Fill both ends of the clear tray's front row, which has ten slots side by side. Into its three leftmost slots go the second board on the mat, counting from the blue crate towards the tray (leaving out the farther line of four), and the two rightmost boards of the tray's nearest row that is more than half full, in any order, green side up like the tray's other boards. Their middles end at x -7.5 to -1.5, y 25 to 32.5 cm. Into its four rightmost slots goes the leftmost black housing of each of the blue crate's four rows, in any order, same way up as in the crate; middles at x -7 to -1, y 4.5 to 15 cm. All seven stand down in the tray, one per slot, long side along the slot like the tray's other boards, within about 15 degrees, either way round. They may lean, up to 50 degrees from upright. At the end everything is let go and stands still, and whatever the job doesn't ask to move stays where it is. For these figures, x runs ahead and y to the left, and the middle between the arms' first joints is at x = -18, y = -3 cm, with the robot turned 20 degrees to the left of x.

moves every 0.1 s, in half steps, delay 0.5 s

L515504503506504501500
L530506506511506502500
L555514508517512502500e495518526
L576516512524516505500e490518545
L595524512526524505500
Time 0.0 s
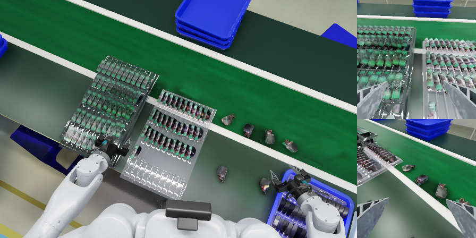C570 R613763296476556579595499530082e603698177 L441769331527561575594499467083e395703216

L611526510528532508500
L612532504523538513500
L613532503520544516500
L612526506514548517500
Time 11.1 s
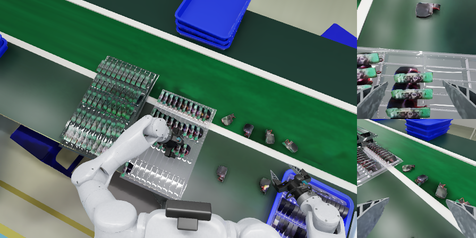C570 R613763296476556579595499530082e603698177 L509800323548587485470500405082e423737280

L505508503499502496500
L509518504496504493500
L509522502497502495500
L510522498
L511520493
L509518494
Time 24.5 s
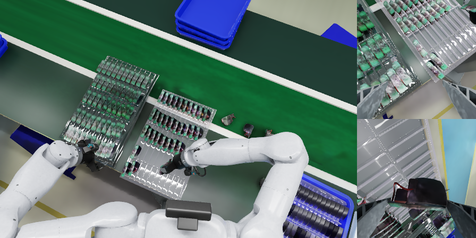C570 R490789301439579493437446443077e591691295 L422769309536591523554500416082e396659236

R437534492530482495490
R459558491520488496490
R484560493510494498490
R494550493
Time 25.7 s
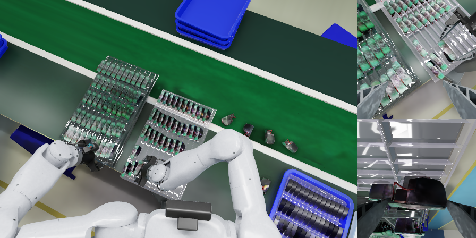C570 R456800300443578525461501408077e550700302 L422769309536591523554500416082e396659236

R502524498
R500522500
R500520498e505524495
R500518498e507524496
R502516500
R500508502
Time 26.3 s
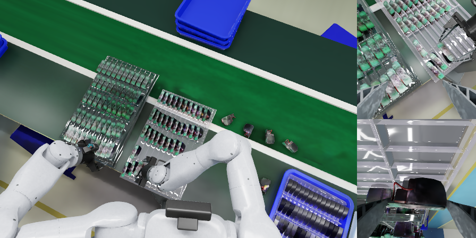C570 R456804300442578525461501408077e549703302 L422769309536591523554500416082e396659236

hold
hold
hold
hold
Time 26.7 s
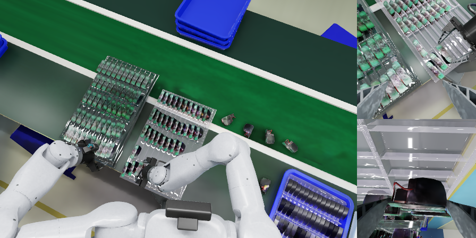C570 R456807300442578525461501408077e549706301 L422769309536591523554500416082e396659236

R502500500500500500514
R502500500500500500507
R500500500500500500505
hold
hold
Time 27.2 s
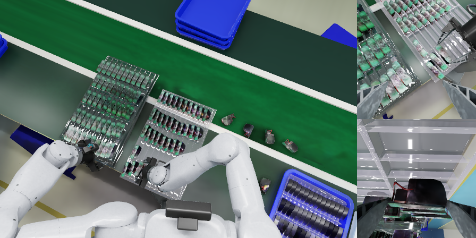C570 R456808300442578525461501408077e549707301 L422769309536591523554500416082e396659236

hold
hold
hold
hold
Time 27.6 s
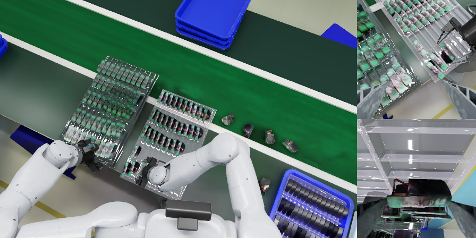C570 R456808300442578525461501408082e549707301 L422769309536591523554500416082e396659236

hold
R509488496
R519474492
R535452490
R546436488
R558442493492512502500
R564450502486520503500
R576466518479532505500
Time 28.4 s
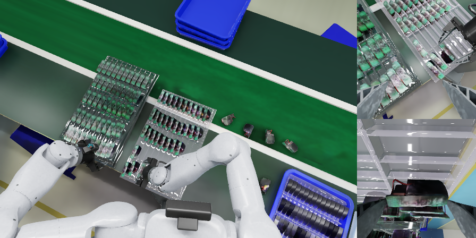C570 R457807299443578525461501408082e551706301 L422769309536591523554500416082e396659236

R586478528471544507500
R593484532466548505500
R593482532464548506500
R592480535467548507500
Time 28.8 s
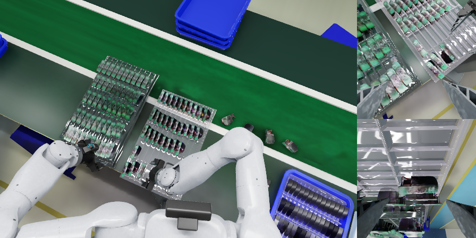C570 R467797296443579524457497410082e561698303 L422769309536591523554500416082e396659236

R594482534469550507500
R595484532468550505500
R595484530466548505500
R596484528471548507500
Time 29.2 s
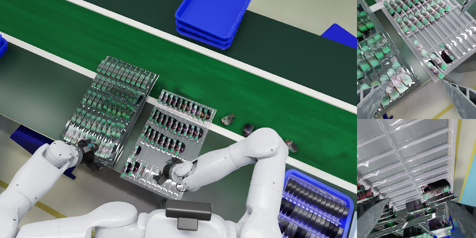C570 R485793299448582522433477429082e580695299 L422769309536591523554500416082e396659236

R600484525473550506500
R602488516475552506500
R605490513476552503500
R608494505476552501500
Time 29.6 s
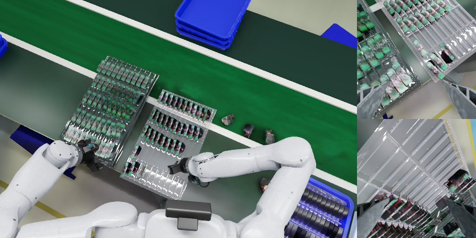C570 R504790304452586517416460465082e599693290 L422769309536591523554500416082e396659236

R607494503480552502500
R608496496482552502500
R611498492482552500500
R610498488484550500500
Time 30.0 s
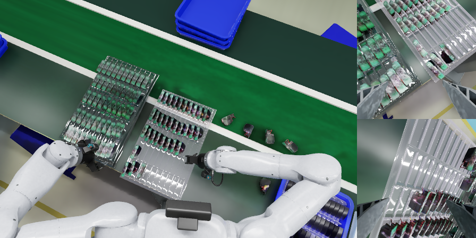C570 R521788307454587516412453500082e613691277 L422769309536591523554500416082e396659236

R610498486485552499500
R609500482487552499500
R610502480487552499500
R611502475489552496500
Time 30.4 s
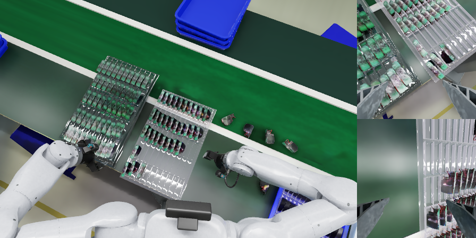C570 R545788306459590518422456544082e625690256 L422769309536591523554500416082e396659236

R613504475490550494500
R608504472493550495500
R610504471492550493500
R611504467490550494500
